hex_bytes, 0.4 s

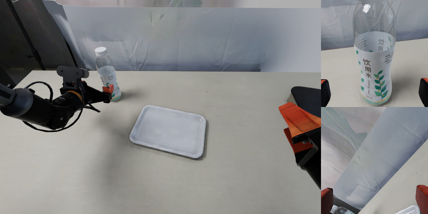R 261 247 199, -12 -3 99, 59 80 10, 100. L -225 350 451, 16 30 94, 98 2 -17, 100. Camera 476, 0 71 70, 100 0 0

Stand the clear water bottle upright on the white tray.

8008008008008008000007BE80A83A7E27EF7F8000
